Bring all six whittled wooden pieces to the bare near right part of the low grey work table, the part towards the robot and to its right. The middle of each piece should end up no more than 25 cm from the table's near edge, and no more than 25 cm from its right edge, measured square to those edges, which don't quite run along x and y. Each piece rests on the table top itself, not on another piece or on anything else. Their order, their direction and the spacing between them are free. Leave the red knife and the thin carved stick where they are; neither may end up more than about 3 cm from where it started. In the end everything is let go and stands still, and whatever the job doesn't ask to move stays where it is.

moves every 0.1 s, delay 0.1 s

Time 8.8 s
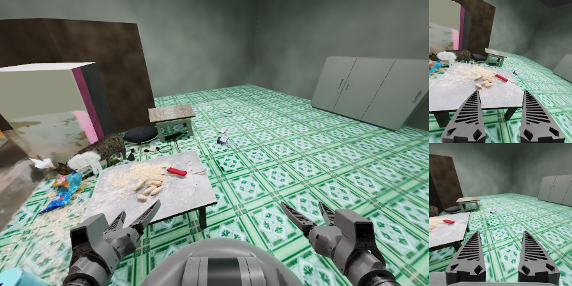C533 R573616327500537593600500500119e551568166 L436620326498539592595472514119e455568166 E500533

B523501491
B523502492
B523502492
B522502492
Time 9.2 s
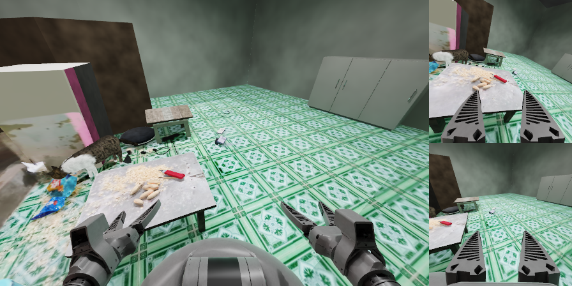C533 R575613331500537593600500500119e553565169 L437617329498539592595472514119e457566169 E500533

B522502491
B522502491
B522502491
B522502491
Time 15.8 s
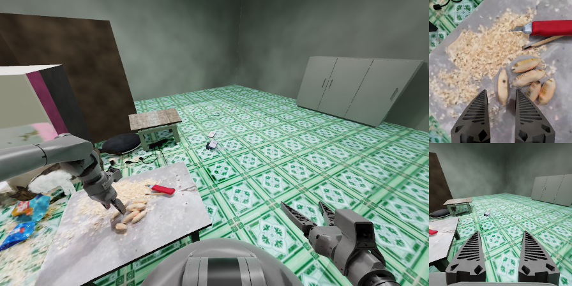C533 R572614329499536593600500501119e552566168 L378669354494599509597508476076e386535283 E500533

L501507501500501500492
L502505500500500499492
L501503500500500499492
L501502500500500500492
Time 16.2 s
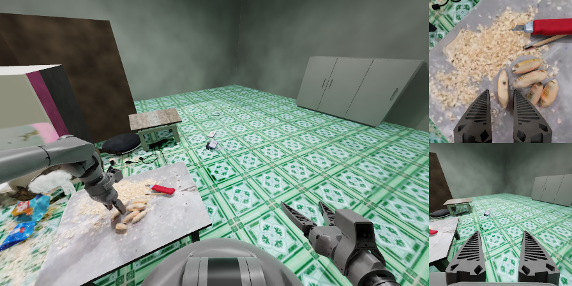C533 R572614329499536593600500501119e552566168 L378670354494599509597508475064e386536283 E500533

L501502500501500500492
L502502500500500500492
L502501500500500499492
L502500500500500499492
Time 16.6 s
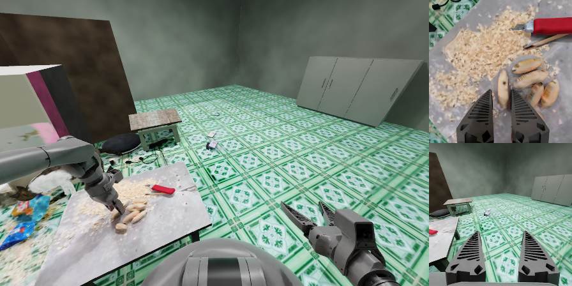C533 R572614329499536593600500501119e552566168 L379671354495599509597507475049e386536283 E500533

L498499500500500501492
L499500501500500501492
L500500500500500500492
L501500500500500500492
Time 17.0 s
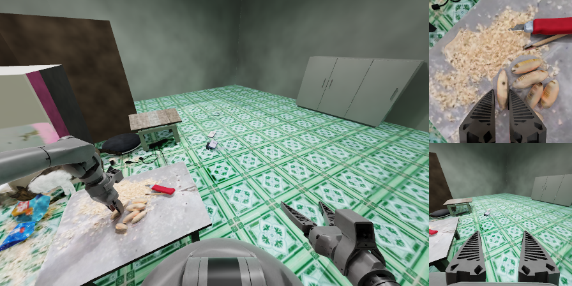C533 R572614329499536593600500501119e552566168 L378671354494599509597508475037e386536283 E500533

L500500500500500500492
L500500500500500500492
L501500500500500500492
L501500500500500500495
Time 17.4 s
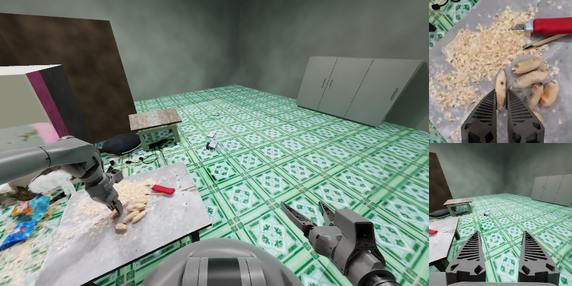C533 R572614329499536593600500501119e552566168 L378671354494599509597508475028e386536283 E500533

L501491500500500500495
L500483499500500500506
L509470502500502500500
L519463502500503500500
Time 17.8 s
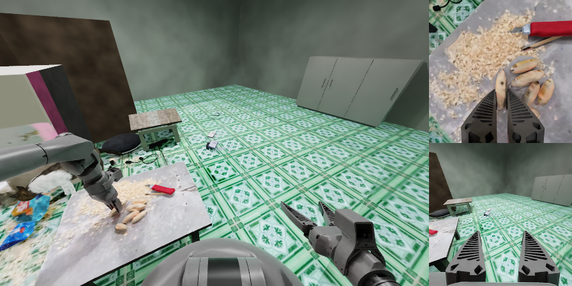C533 R572614329499536593600500501119e552566168 L379666354494599509596508474028e385534282 E500533

L542473505500512500500
L559487505500520500500
L570496506499523500500
L571499506499523501500
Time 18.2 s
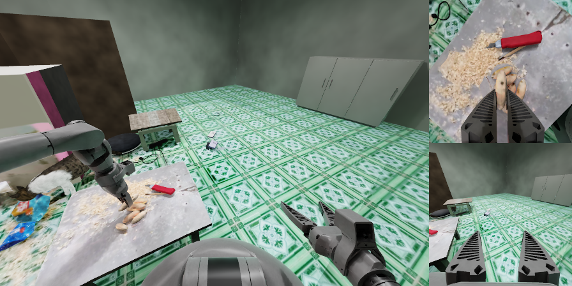C533 R572614329499536593600500501119e552566168 L401658356496600509588507453028e387531285 E500533

L572499506499524501500
L572499506499524500500
L573498507499523500500
L573498508499523500500e532492535
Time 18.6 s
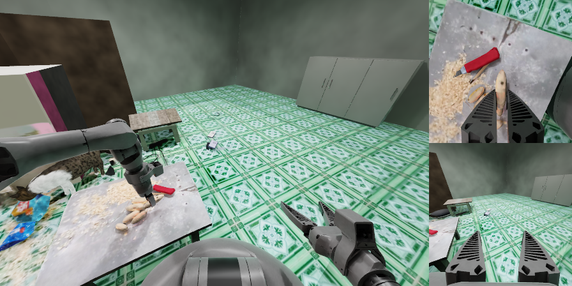C533 R572614329499536593600500501119e552566168 L429658358498600508568507427028e395532295 E500533

L573501508500524500500e537490536
L573499516502524499500
L557511511501514499500
L540522507501506500500
